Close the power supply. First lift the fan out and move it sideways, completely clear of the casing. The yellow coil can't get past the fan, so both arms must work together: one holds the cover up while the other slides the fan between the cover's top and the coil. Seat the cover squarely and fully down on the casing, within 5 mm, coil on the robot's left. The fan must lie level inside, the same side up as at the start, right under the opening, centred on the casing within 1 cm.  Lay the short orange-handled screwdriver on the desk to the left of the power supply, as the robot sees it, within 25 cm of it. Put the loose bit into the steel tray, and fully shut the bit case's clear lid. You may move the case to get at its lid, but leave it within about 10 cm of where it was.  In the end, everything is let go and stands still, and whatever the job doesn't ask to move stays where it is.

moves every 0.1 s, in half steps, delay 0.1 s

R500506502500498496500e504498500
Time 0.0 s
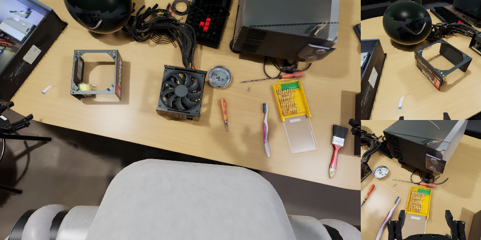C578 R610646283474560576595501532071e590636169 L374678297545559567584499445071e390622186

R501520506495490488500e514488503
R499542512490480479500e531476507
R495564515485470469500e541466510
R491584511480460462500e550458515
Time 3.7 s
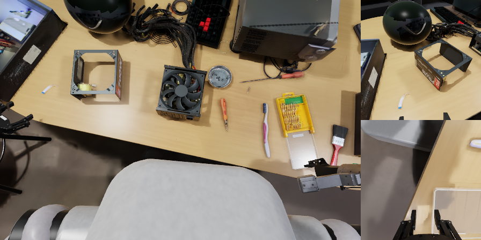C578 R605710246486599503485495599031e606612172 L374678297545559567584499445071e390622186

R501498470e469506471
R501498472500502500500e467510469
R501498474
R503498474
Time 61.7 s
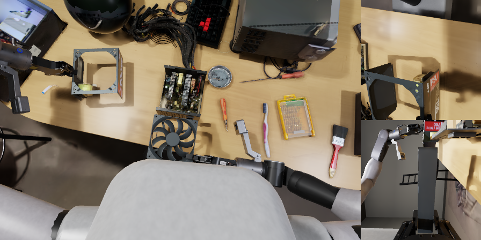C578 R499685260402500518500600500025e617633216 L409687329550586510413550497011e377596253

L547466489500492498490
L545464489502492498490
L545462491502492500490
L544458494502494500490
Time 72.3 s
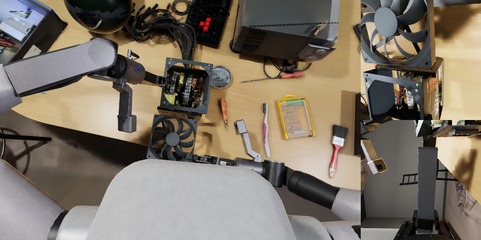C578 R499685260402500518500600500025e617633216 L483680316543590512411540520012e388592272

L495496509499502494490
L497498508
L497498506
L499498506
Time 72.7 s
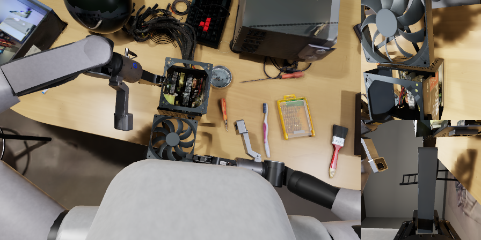C578 R499685260402500518500600500025e617633216 L482680316546588510412543520012e388593271

L499498506
L499498506
L499498506
L498498504
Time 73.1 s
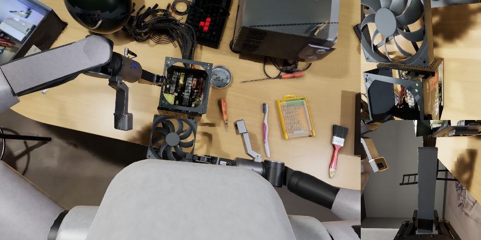C578 R499685260402500518500600500025e617633216 L482680317546588511412543521012e388593271

hold
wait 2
L500500504496500498490
L499500506494502497490
L499502506492502497490
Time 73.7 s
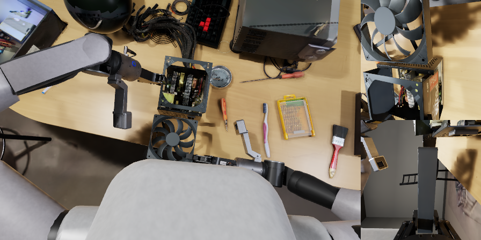C578 R499685260402500518500600500025e617633216 L482679318546588510412544521012e388593271

L499500506490500497490
L500500504490500497490
L500500504490500497490
L500500504490500497490
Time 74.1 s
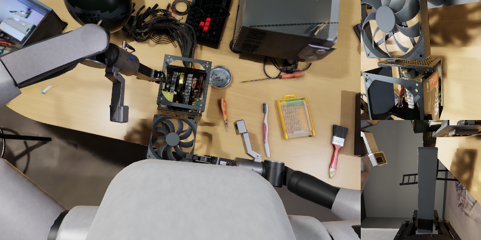C578 R499685260402500518500600500025e617633216 L481680319548588504413546520012e389593273

L502500504488500499490
L502500502488500499490
L502500502490502499490
L502500500492500499490
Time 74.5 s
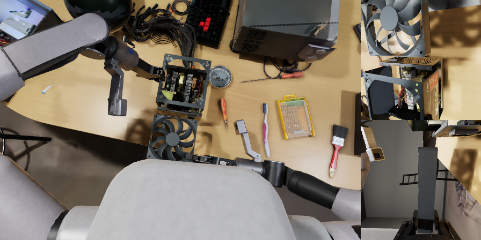C578 R499685260402500518500600500025e617633216 L480680320548588498414548517012e391593275

L504500498494500499490
L504502496
L504500496
L504500496
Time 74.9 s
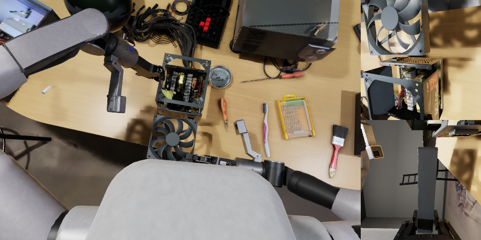C578 R499685260402500518500600500025e617633216 L480680321548588495414548517012e392593276

L504500496
L504500496
L502500496
hold
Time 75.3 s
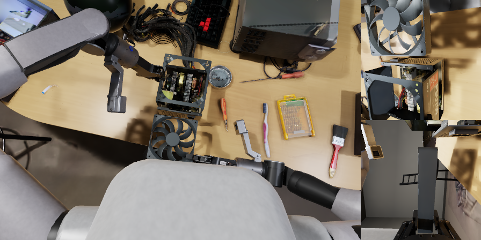C578 R499685260402500518500600500025e617633216 L481680320548587495414549516012e392593276

hold
L500500496
L499500494500498500490
L499500494
L498500496
L498500496
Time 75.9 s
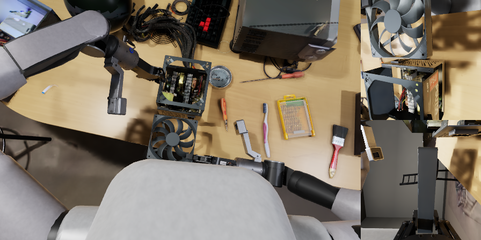C578 R499685260402500518500600500025e617633216 L481680319549587495414549515012e392593276

L498500496
hold
hold
hold
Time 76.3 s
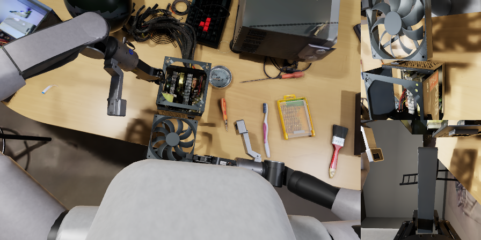C578 R499685260402500518500600500025e617633216 L481680318549587495414549515012e391593275

hold
hold
L498498500
hold
L498500498
hold
L500502496
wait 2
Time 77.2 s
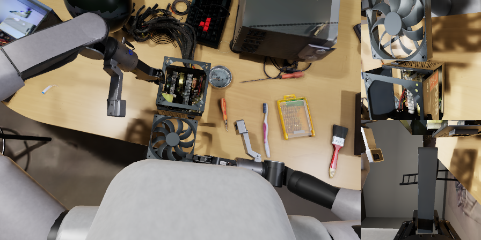C578 R499685260402500518500600500025e617633216 L480680318549587495414549515012e391593275

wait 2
L498504500
L498508498
L498508500
L498508500
L498510502
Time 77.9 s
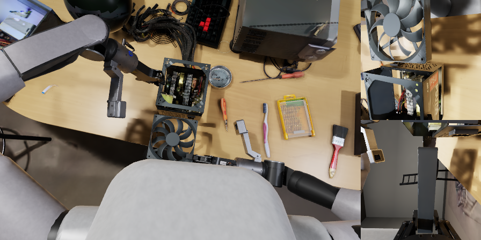C578 R499685260402500518500600500025e617633216 L480681317549587495414549515012e391593275

L498510502
L498510502
L500510502
L500510502
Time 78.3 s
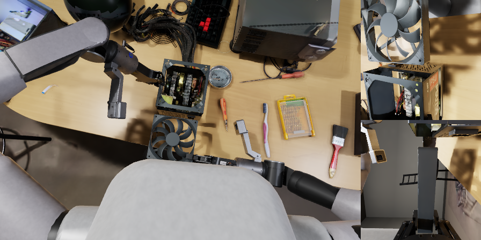C578 R499685260402500518500600500025e617633216 L480683317549587495414549515012e391594275

L500506502
hold
hold
hold
hold
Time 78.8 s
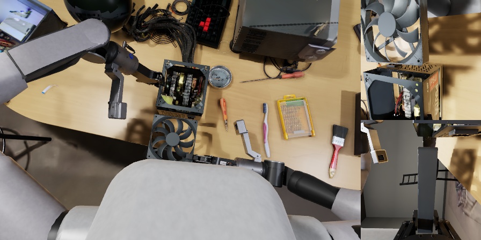C578 R499685260402500518500600500025e617633216 L480684317549587495414549515012e391594275

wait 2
R505500510
R508500519
R511500529
R509500529502504500490
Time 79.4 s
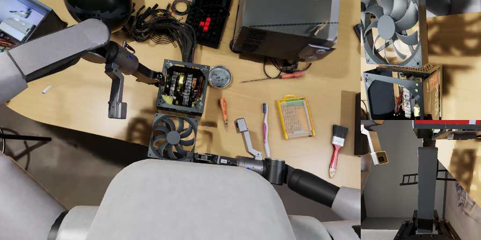C578 R500685262402500517500600499025e617634217 L480684318549587495414549515012e391594275

R507500525
R506500519
R504500520
R504500520
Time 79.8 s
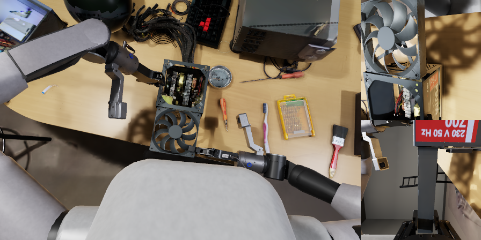C578 R501685266402500519500600500025e617634217 L480684318549587495414549515012e391594275

R504500524
R505500526
R505500526
R504500524
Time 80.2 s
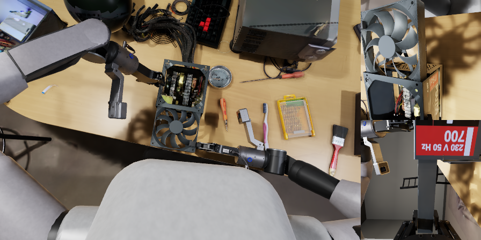C578 R502685270402500519500600500025e617635219 L480684318549587495414549515012e391594275

R504500518
R504500516
R504502516
R504500518
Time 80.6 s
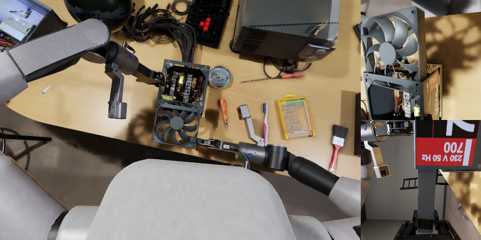C578 R503685273402500519500600500025e616636220 L480684318549587495414549515012e391594275

R504500518
R504500516
R503500514
R503500514
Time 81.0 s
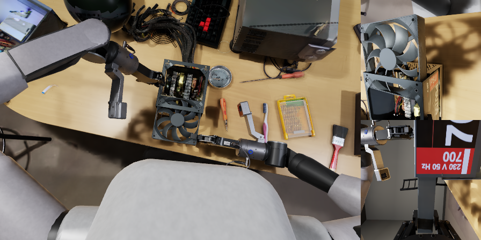C578 R503685275402500519500600500025e616636220 L480684318549587495414549515012e391594275

R503500512
R503502510
R503502510
R503502512
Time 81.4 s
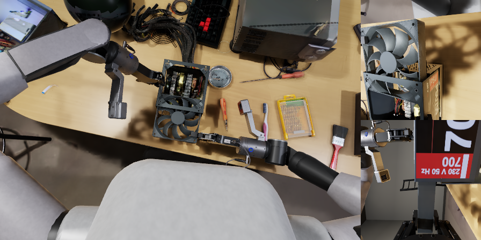C578 R503685277402500519500600500025e616637221 L480684318549587495414549515012e391594275

R503502512
R503502510
R503502510
R503502512
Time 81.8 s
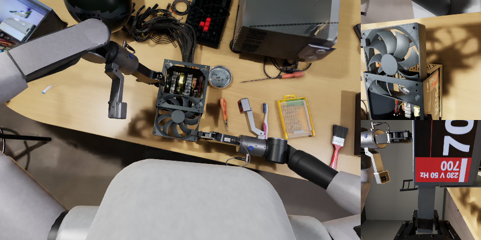C578 R503686278402500519500600500025e615637221 L480684318549587495414549515012e391594275

R503502512
R503500510
R503500510
R503500512
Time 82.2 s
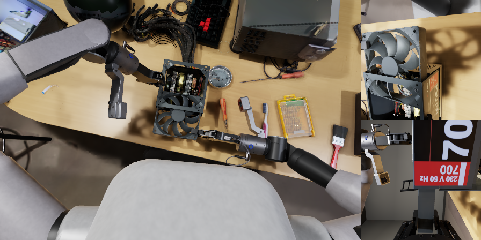C578 R504686279402500519500600500025e615638222 L480684318549587495414549515012e391594275

R503500510
R503502506
R502502504
hold
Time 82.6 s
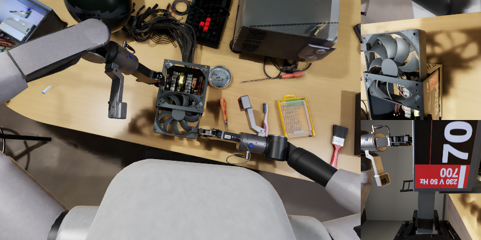C578 R504686280402500519500600500025e615638222 L480684318549587495414549515012e391594275

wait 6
R500500502
R501500506
R501500508
R501500506
R501500506
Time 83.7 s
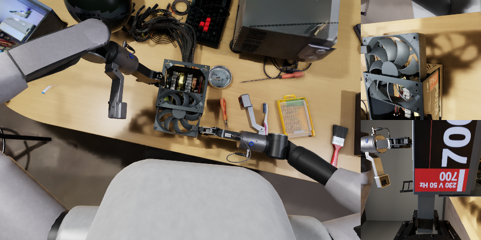C578 R504686282402500519500600500025e615638223 L480684318549587495414549515012e391594275

R501500506
R501500508
R501500508
R500500504
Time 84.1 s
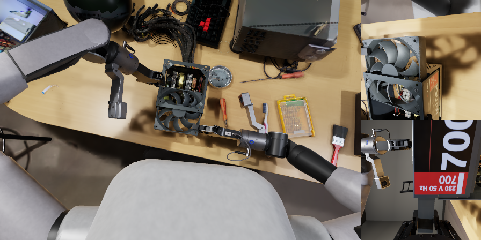C578 R504686283402500519500600500025e614638223 L480684318549587495414549515012e391594275

R500500504
R501500506
R501500506
R501500506
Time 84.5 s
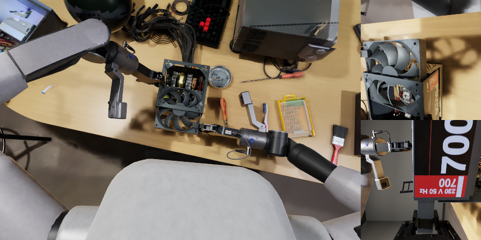C578 R505686284402500519500600500025e614639223 L480684318549587495414549515012e391594275

R500500504
hold
hold
hold
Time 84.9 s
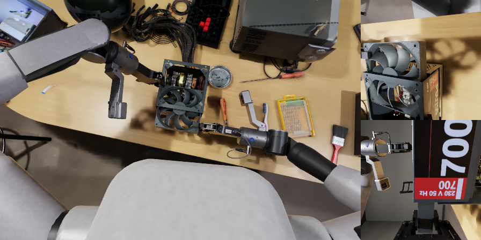C578 R505686285402500519500600500025e614639224 L480684318549587495414549515012e391594275

R503500512
R504500522
R505500530
R505500528
R504500518500500498514
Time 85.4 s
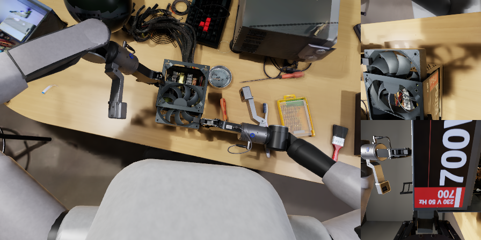C578 R505686289402500519500600500025e613640225 L480684318549587495414549515012e391594275

R501500506500500498514
R500500500500500500512
hold
hold
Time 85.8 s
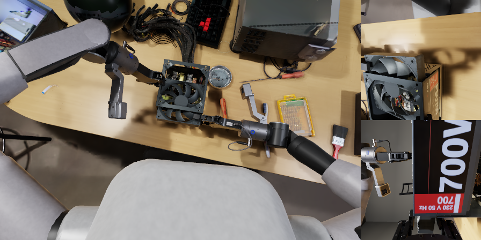C578 R506686290402501519500600500037e613640226 L480684318549587495414549515012e391594275

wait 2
R497500488
R496500478
R495502472
R495504472
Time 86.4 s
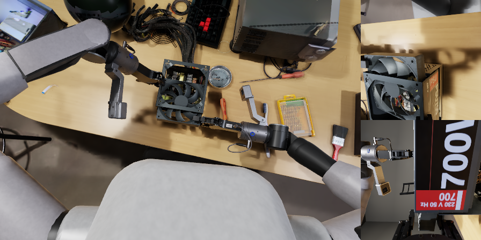C578 R505686288402500519500600500038e613640225 L480684318549587495414549515012e391594275

R494502477
R496502484
R496502484
R496502482
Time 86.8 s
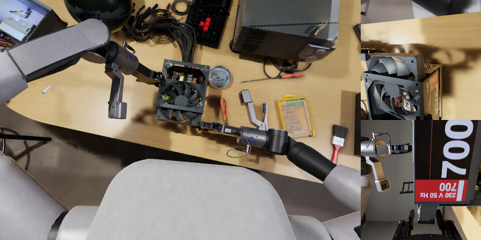C578 R504686285402500519500600500038e614639224 L480684318549587495414549515012e391594275

R496502482
R498504484
R498502484
R496502484
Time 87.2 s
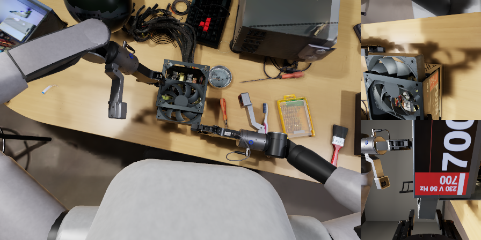C578 R504686282402500519500600500038e614639223 L480684318549587495414549515012e391594275

R497502486
R497502488
R499502488
R499502488
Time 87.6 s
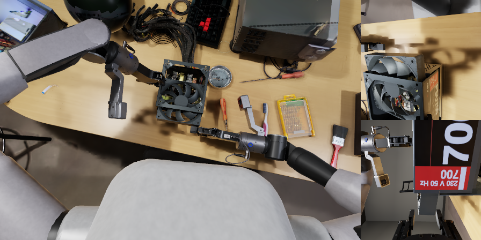C578 R503686281402500519500600500038e615638222 L480684318549587495414549515012e391594275

R499502488502500500500
R497502490
R495494492
R492484497
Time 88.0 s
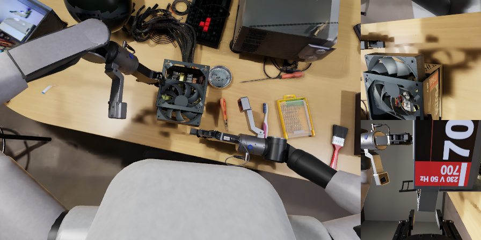C578 R503686279402500519500600501038e615638222 L480684318549587495414549515012e391594275

R494488499
R498496500
hold
hold
